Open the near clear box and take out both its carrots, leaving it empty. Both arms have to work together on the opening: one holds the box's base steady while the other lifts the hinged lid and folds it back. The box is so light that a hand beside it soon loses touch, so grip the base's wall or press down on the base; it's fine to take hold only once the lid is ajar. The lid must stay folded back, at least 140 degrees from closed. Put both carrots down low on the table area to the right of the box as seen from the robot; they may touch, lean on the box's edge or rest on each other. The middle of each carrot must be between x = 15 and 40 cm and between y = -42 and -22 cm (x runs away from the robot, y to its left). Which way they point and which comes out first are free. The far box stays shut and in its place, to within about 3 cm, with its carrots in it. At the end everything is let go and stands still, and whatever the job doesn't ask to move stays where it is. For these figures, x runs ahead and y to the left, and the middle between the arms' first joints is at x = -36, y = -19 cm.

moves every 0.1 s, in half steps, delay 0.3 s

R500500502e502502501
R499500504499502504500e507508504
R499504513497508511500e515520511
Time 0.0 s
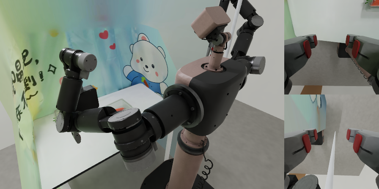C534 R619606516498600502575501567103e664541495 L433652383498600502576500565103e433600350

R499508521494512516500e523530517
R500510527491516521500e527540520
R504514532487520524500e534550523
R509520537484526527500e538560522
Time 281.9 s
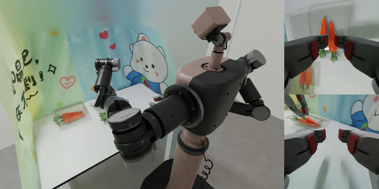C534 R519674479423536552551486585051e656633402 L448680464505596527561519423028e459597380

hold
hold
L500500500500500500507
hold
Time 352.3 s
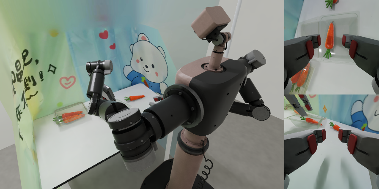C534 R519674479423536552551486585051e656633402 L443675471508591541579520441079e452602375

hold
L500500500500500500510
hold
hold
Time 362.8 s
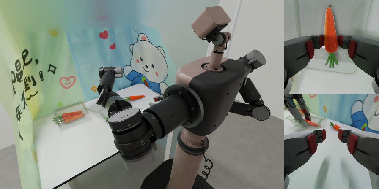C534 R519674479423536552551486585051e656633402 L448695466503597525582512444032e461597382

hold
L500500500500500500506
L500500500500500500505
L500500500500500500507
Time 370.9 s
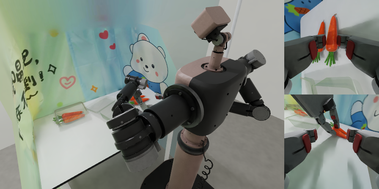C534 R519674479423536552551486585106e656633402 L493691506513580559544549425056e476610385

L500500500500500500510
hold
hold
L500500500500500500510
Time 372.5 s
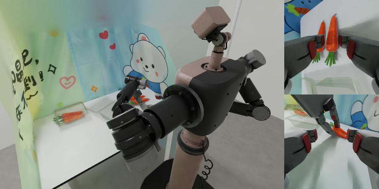C534 R519674479423536552551486585106e656633402 L493691506513580559544549425052e476610385

Re496492491 L495464481
Re496492491 L495446472500500500526
L492434467500500500516
L492426469500500500526
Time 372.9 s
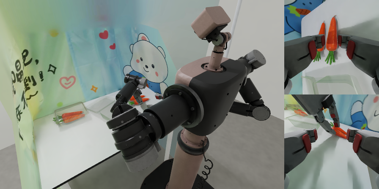C534 R519673479422536552550486585106e656633402 L493686504513580559544549425062e473611383

L493424473500500500521
L495436481502500500518
L494450485502500501510
L496474491
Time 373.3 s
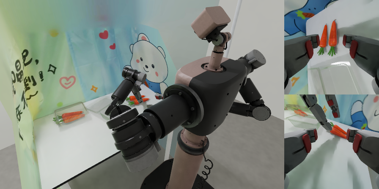C534 R519674479422536552551486585106e655632401 L491672497513580558544548424098e468612381

L500490500
hold
hold
hold
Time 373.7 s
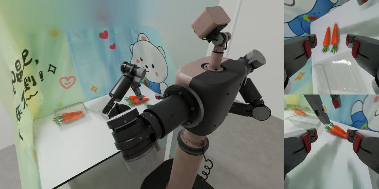C534 R519674479422536552551486585106e655632401 L491665495512580559543549425106e466610381

hold
hold
hold
hold
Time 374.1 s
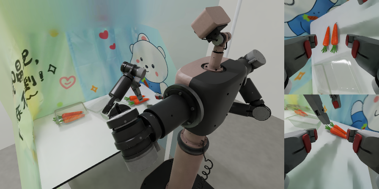C534 R519674479422536552551486585106e655632401 L491666495512580559544549425106e466610381

hold
hold
hold
hold
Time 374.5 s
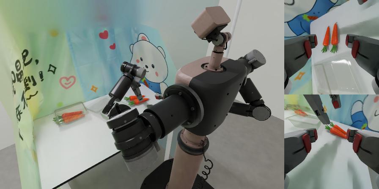C534 R519674479422536552551486585106e655632401 L491666495512580559544549425106e466610381

hold
hold
hold
hold
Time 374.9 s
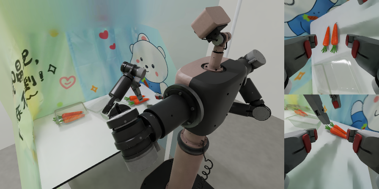C534 R519674479422536552551486585106e655632401 L491666495512580559544549425106e466610381

done
